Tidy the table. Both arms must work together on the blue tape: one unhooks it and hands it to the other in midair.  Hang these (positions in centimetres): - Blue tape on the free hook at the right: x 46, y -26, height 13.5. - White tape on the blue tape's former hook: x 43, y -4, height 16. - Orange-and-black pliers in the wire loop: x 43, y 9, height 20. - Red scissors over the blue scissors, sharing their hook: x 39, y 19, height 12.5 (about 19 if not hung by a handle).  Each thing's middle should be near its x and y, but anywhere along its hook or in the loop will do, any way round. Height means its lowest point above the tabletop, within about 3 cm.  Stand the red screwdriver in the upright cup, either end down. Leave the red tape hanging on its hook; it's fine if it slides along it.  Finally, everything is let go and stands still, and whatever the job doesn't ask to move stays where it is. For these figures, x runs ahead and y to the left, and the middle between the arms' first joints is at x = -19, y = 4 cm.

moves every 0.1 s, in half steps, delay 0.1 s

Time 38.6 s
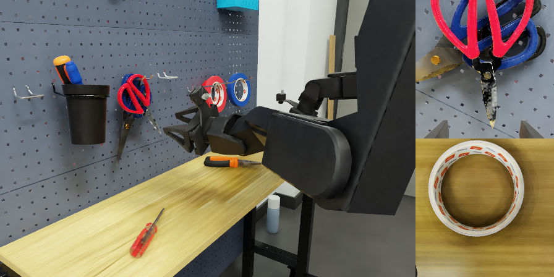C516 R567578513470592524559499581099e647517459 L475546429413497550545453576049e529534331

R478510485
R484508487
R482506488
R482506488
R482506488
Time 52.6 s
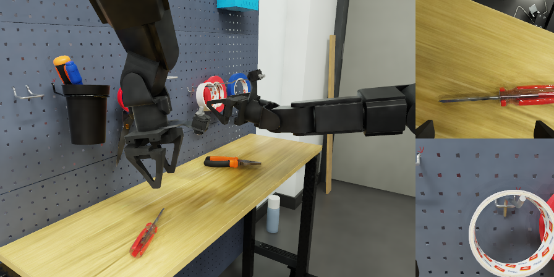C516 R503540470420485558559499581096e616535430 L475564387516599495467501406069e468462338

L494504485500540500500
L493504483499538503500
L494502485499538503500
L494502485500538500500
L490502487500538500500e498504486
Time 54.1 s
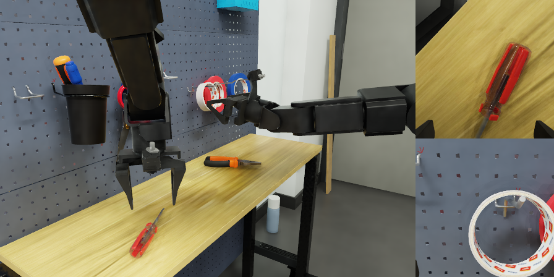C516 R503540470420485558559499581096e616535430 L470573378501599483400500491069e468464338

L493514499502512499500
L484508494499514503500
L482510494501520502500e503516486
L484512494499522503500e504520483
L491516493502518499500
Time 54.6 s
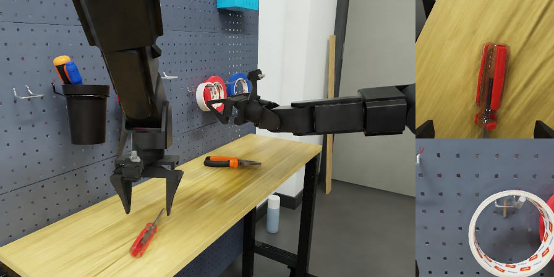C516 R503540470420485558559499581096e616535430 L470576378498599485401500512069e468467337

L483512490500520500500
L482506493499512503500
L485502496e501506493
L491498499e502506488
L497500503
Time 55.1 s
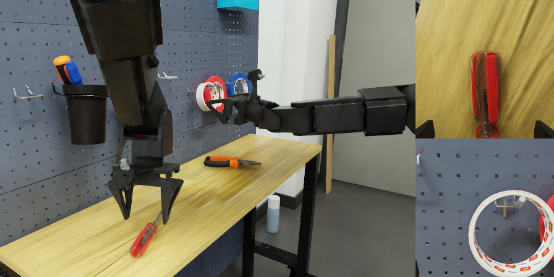C516 R503540470420485558559499581096e616535430 L469578377496599485403500523069e469469336

L494500496
L492500497
L494500496
L495500498
hold
hold
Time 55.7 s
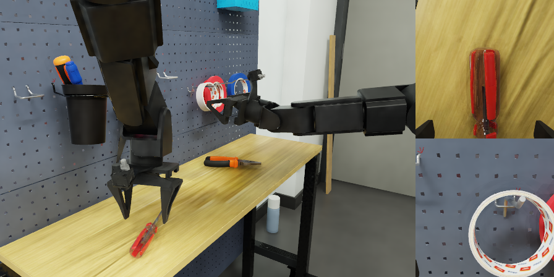C516 R503540470420485558559499581096e616535430 L468578377496599485402500522069e469470335

hold
hold
L494514481502500499513
L490524467506500498513
L487528455502498499507
L488520466
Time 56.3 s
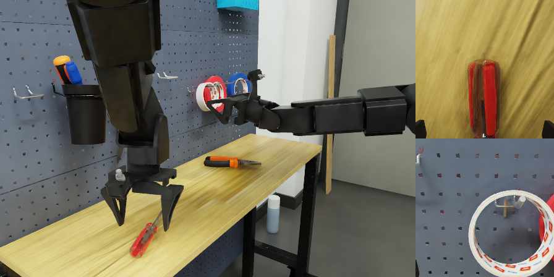C516 R503540470420485558559499581096e616535430 L467581372498599487402500521081e469471333

L496518486503500501500
L499520494504500500500
L504522489504500498500
L499518492
L499514492
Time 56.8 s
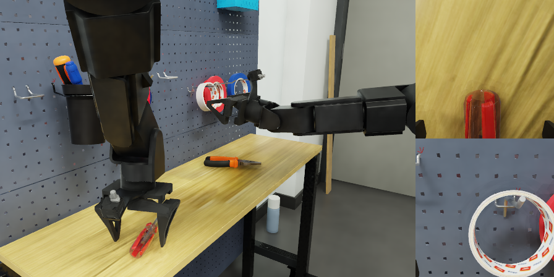C516 R503540470420485558559499581096e616535430 L466586370498600491402500520081e470473331

L498514496503500501500
L503516497
L505514496502502499500
L502508499
hold
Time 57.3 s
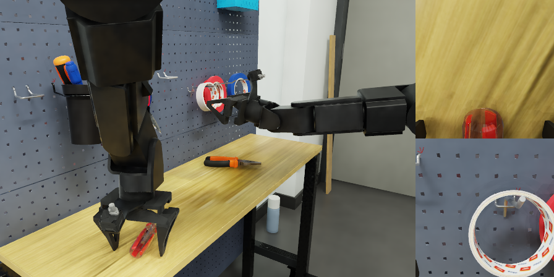C516 R503540470420485558559499581096e616535430 L466589369498600493402500520081e470475330

hold
L502500506
L503500503
L504502505
L504500505
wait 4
L498500501500500500460
L498500501500500500460
L500500500500500500460
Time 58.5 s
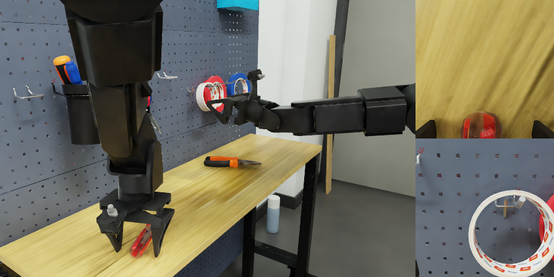C516 R503540470420485558559499581096e616535430 L466589368498600493402500520046e470475330

L500500500500500500460
L500500500500500500471
L500500500500500500476
L500500500500500500476
L500500500500500500476
L518482486492500501490
L538466473484500503490
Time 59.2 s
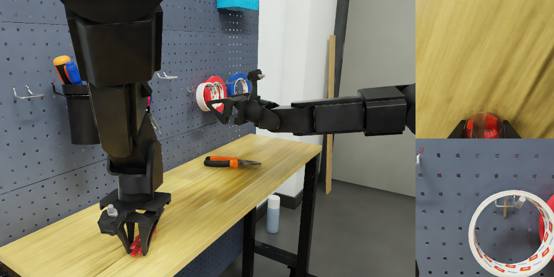C516 R503540470420485558559499581096e616535430 L466588367496599489402498519025e470474329

L555450476486492497490
L546442480488482498490
L528442499495474498490
L516448513500466496490
L501448522502464499490
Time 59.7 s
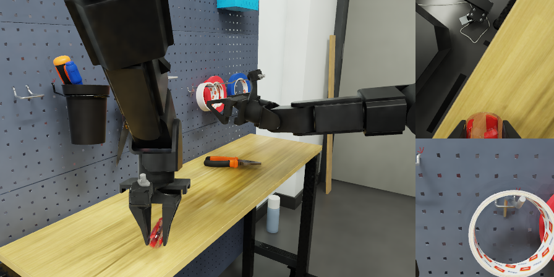C516 R503540470420485558559499581096e616535430 L476577362501597476400501501025e469470324

L497448519500462500490
L500450515499462498490
L503450516498464496490
L500450515497464497490
L498450516496464495490
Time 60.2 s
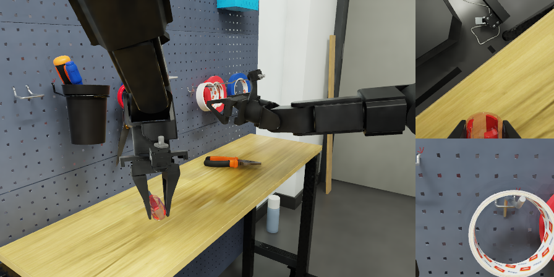C516 R503540470420485558559499581096e616535430 L476567364511596473406502466025e469466321

L499452518493464494490
L496452517494464496490
L497452519495464493490
L499450518494464492490
L496452517495464493490
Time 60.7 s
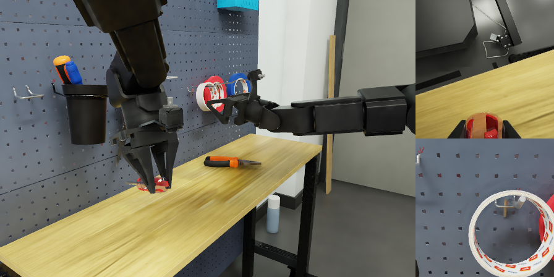C516 R503540470420485558559499581096e616535430 L477556365528591470423502436025e468463320

L494452518497464493490e494466507
L496452515496464491490e494462507
L485452511494466496490
L498458510495462489490
L493458509496462491490
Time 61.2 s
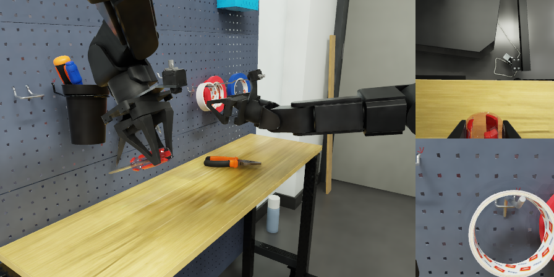C516 R503540470420485558559499581096e616535430 L479545368545586476448504415025e467457321

L489454509496462491490e499468492
L490452513500462489490e499462492
L480454509498464494490
L489458505498460490490
L489456509502460488490
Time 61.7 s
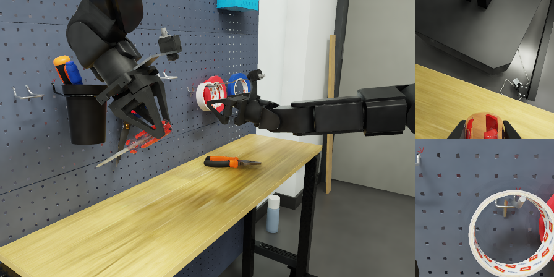C516 R503540470420485558559499581096e616535430 L479535371560579491480504402025e467452318

L488458514502462488490
L485460515502460488490e503486477
L485462515504460489490e504488474
L473462514503462492490
L471456519507460491490
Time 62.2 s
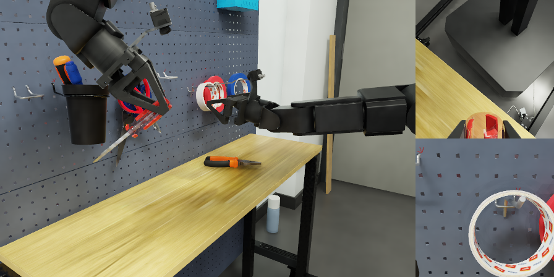C516 R503540470420485558559499581096e616535430 L478525375569571513514504401025e468451312

L474462520507460491490
L478466516508460488490
L476466515508460488490
L472464516509460490490e510496467
L470464515509460490490e510488467
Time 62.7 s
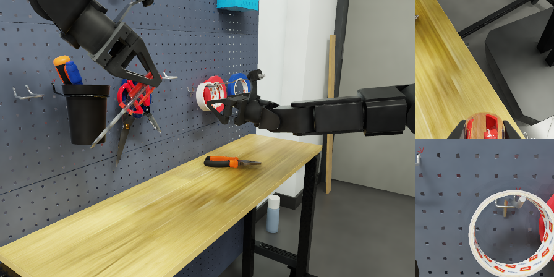C516 R503540470420485558559499581096e616535430 L475515382568561541548507412025e470453304

L466468508504460494490
L468464512508460492490
L472466510510462493490
L475470507509460492490
L479472502508464494490
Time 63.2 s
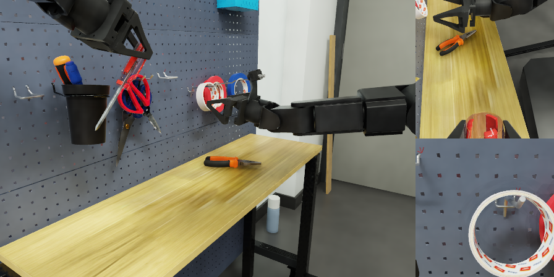C516 R503540470420485558559499581096e616535430 L468505387552552568576508436025e473451296

L489472505508466492490
L494470511509466492490
L495472509511468495490
L499470507511468495490
L499468509513468494490
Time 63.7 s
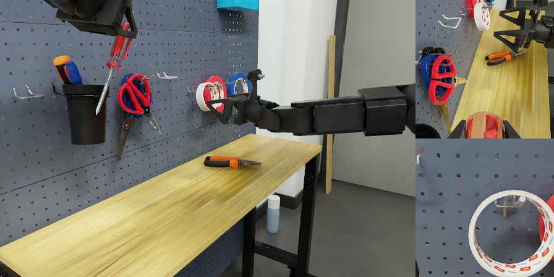C516 R503540470420485558559499581096e616535430 L462497391526542587594509467025e477448287

L503466512513470494490
L503468512513468494490
L504464514513468499490
L506462513513470499490
L505456517515470500490
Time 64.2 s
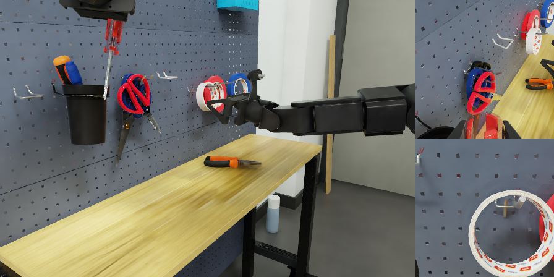C516 R503540470420485558559499581096e616535430 L458490395496531595600509501025e481446281

L503460518515470500490
L507460517515470500490
L505460517516470502490
L510458524514472503490
L507464527514472503490
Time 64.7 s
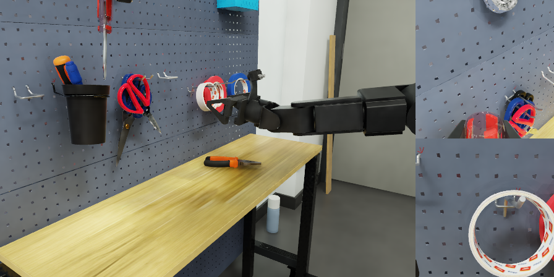C516 R503540470420485558559499581096e616535430 L451481396460519590592511538025e480448282

L511466537517476504490
L504476535514474503490
L497478534513472505490
L494482537512472508490
L490492537511472506490
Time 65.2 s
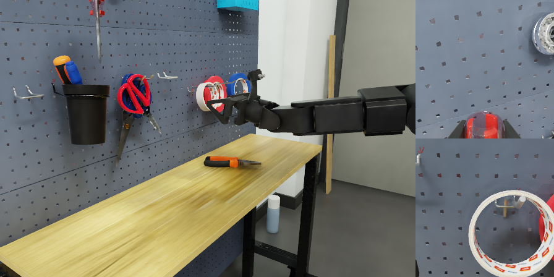C516 R503540470420485558559499581096e616535430 L446474401433506574574511567025e474454295

L485500537511472506490
L479506533509472507490
L486512523503484503490
L491522515
L490524507
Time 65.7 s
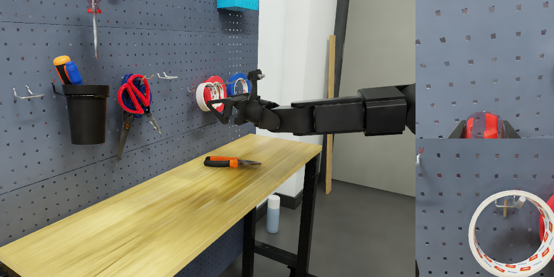C516 R503540470420485558559499581096e616535430 L443474408421498561561508579025e470462310

L486528502499496498490
L489524505
L493514509
L492512508502498499490
L492514506
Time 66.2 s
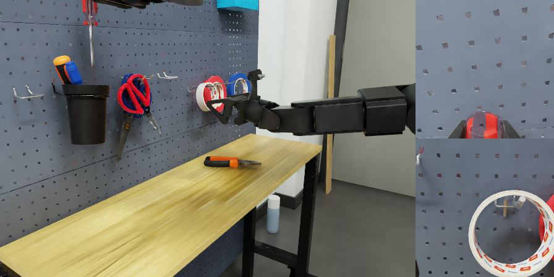C516 R503540470420485558559499581096e616535430 L441479408420498560559510580025e470465311

L495516509
L496512506
L497506503
L497502503
L499500503
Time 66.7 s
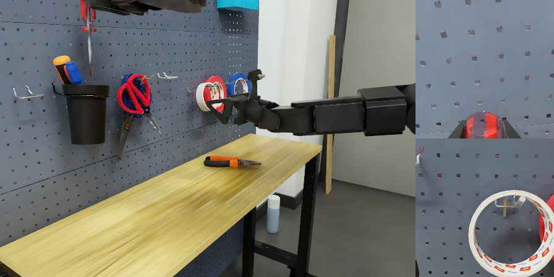C516 R503540470420485558559499581096e616535430 L440481408419498559559510580025e470466312

hold
hold
hold
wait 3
L499514498
L498528496
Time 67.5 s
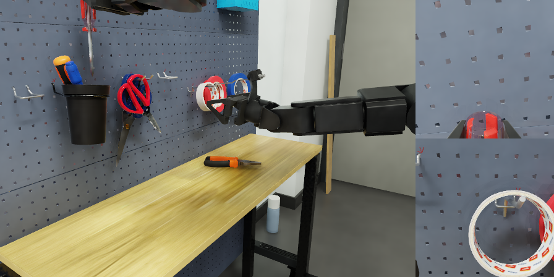C516 R503540470420485558559499581096e616535430 L440481409419497559559509581025e470468312

L499556494
L499570492
L499552494
L499550492
L498546494
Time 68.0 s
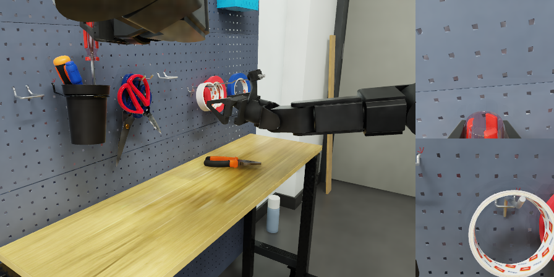C516 R503540470420485558559499581096e616535430 L440494407420497559559509580025e473475311

L499554492
L501554491
L498534494
L497530497
L498530494
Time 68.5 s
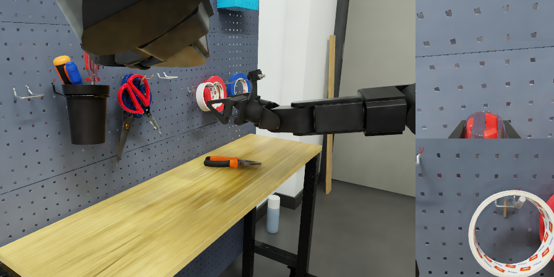C516 R503540470420485558559499581096e616535430 L440505406419498559559509580025e475480310

L498522496
L499510498
L499510498
L502512499
L501518497
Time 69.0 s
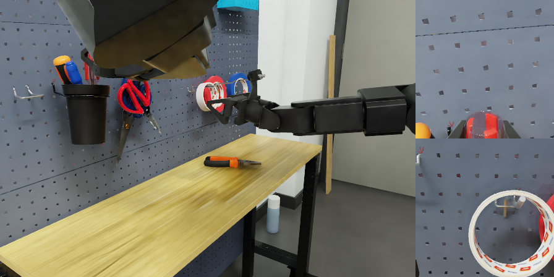C516 R503540470420485558559499581096e616535430 L440509405419498559559509581025e476482310

L499518498
L499514498
L499506498
L500504500
L500504500
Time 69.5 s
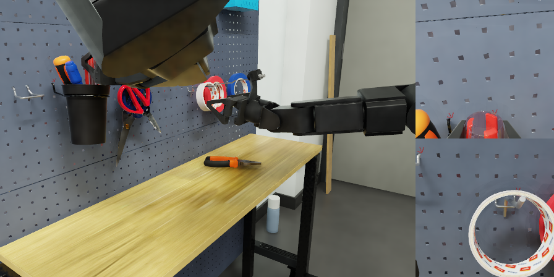C516 R503540470420485558559499581096e618534431 L440511405419498559559509581025e476484310

L500504500
L502504499
L502504499
L502504499
L502504499
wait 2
R512512502497496493500 L500502500500498500514
R523524503494492487500 L500502500500498500514
R544538507492488482500 L504502500500500500513
R555556501488486472500
R541540493492490482500 L501496497
R536534493494490485500 L524496481
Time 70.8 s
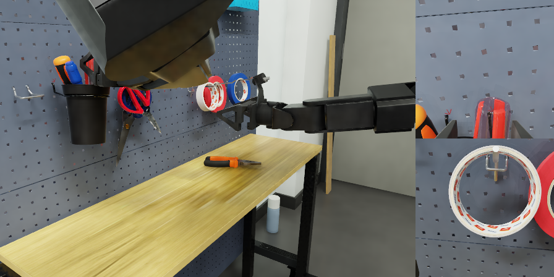C516 R512549473414503552552495586096e626533436 L441512405419498559558509581037e477485310

R537542491489484479500 L548494464
R538534497493490483500 L543492479
R545538503495492483500 L538486471
R540544492488486477500 L544486460
R538536497493490483500 L542490467
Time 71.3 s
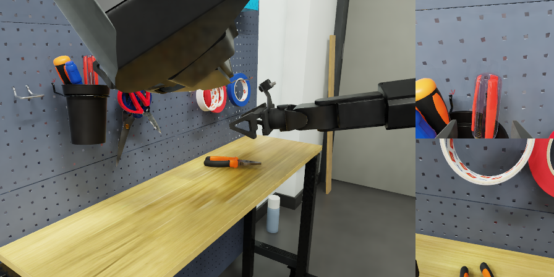C516 R518558472411522540540495592096e635530442 L451512398418498557557508582037e478487307

R544542501492490482500 L522492486
R546554491486486473500 L506486493
R539536499495492483500 L499484492
R535536500493492483500 L497486493
R530550489487486475500 L497486493
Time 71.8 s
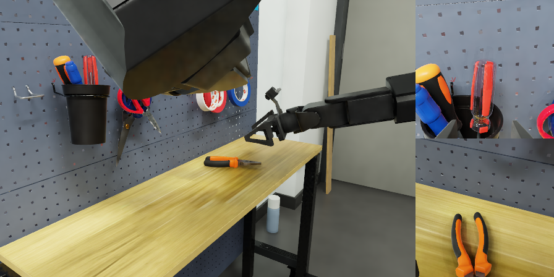C516 R527566474413539530531496595096e642526448 L454513397419499559558507581037e479487305

R527536502495490483500 L497486493
R498528512496494485500 L497488493
R474528505492492482500 L497492497
R464520507494490485500 L497494499
R474516500494494492500 L500496500
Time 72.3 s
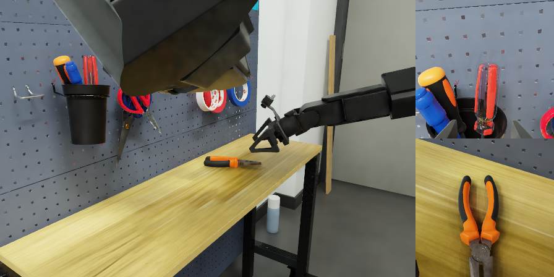C516 R527573475419555520521496598096e640523453 L454512396419499558558508581037e479487304

R478520490494496492500
R477520482492496492500
R469512483492496497500
R470508487494496496500
R476510489496496495500
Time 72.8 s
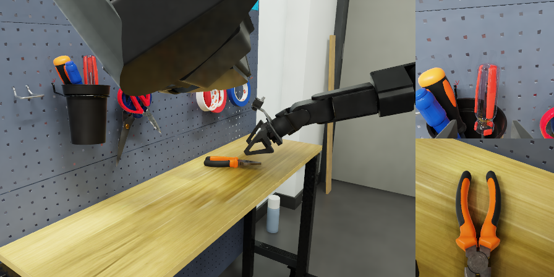C516 R525576476422561516519497598096e635522456 L454512396419498559558508581037e479487304

R475510487494496496500
R476512484494496496500
R478506485
R484504483
R488504481e492510486
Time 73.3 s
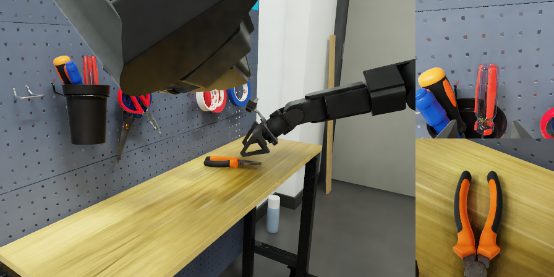C516 R522577477424563514517498599096e631522457 L454512396419498559558508581037e479487304

R488504481
R489504485
R493506488
R495504489
R497502493
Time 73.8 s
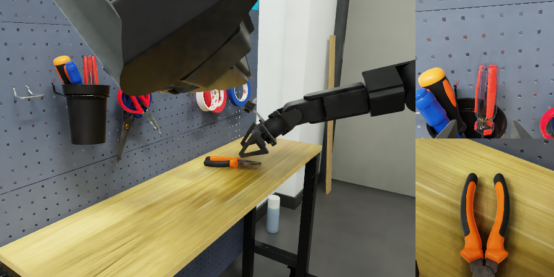C516 R521578475423563513516499599096e630522457 L454512396419498559558508581037e479487304

R498500496
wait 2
R501504497
R501504497
R501504497
hold
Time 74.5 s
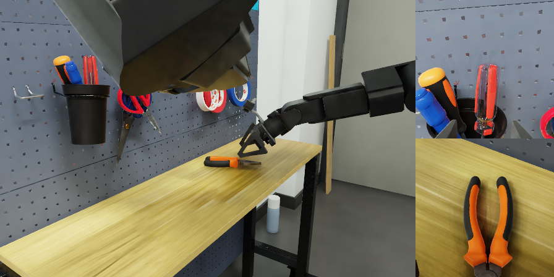C516 R520578475423563513516499599096e628523456 L454512396419498558558508581037e479487304

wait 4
R482514503498502494500
R466526506498502490500
R464512507499500494500
R462500514501498493500
R470508515502498490500
R468512512501500491500
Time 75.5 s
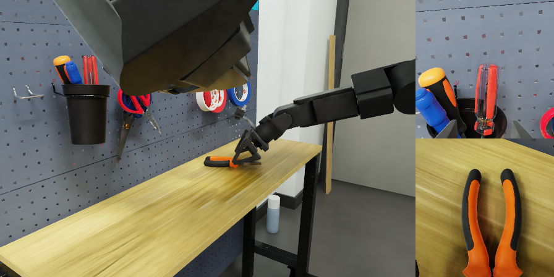C516 R516584475430570512517500598096e622523456 L454512396419498558558508581037e479487304

R470506506499498494500
R479500507
R483498512503500497500
R482500510502500495500
R475498507500498496500
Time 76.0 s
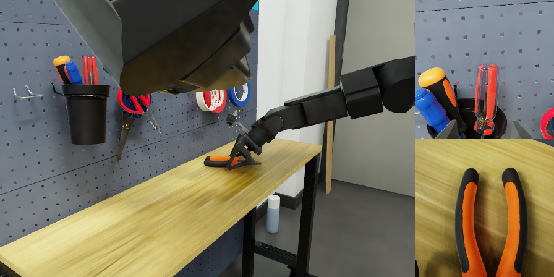C516 R513588475434574511518501598096e615522456 L454512396419498559558508581037e479487304

R473494507
R476496510503500497500
R484496509
R487494506
R493494505
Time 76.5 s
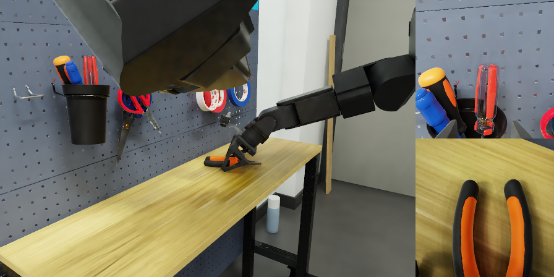C516 R510589476435575511518501598096e611521456 L454512396419498559558508581037e479487304

R493494505
R493494505
R493494505
R493494505
R495494504
R494494502
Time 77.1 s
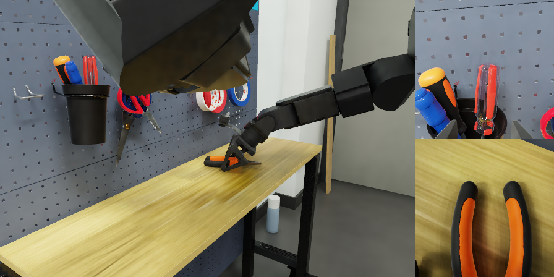C516 R509589476436576512517500598096e610521457 L454512396419498559558508581037e479487304

R496496502
R498496501
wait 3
R500498500500500500460
R500498500500500500460
R500500500500500500460
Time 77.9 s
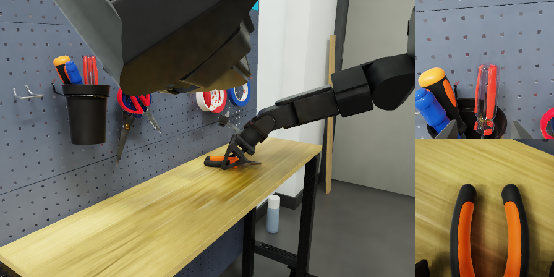C516 R509588476436576512517500599061e610521457 L454512396419498559558508581037e479487304

R500500500500500500460
R500500500500500500460
R500500500500500500460
R500500500500500500460
R515480489501500508490
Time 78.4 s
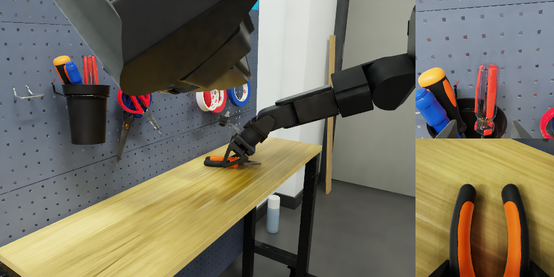C516 R509588477436576512517500598050e613522456 L454512396419498559558508581037e479487304

R532460478503500516490
R541434463506500528490
R546422465508504534490
R524400464512504538490
R504386463513504540490
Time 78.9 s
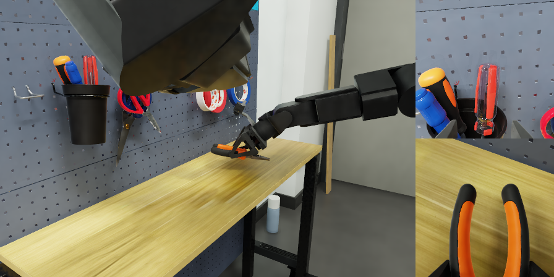C516 R514573468421559517520498598050e625525452 L454512396419498559558508581037e479486304

R495386463510504539490
R496392469512504538490
R489398474512506538490
R481400476509506537490
R466398476508506538490
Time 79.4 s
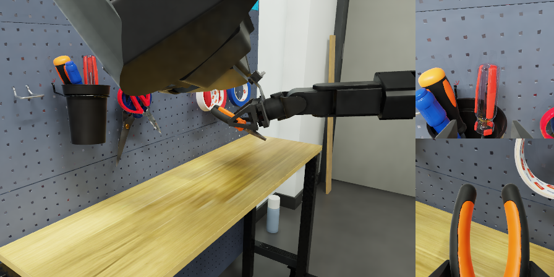C516 R510548461407527526525493597050e631529445 L454512396419498559558508581037e479486304

R459396476508504540490e468520461
R456398484509506537490e458518464
R456400493508508538490
R453396492510506539490
R450392500512508538490
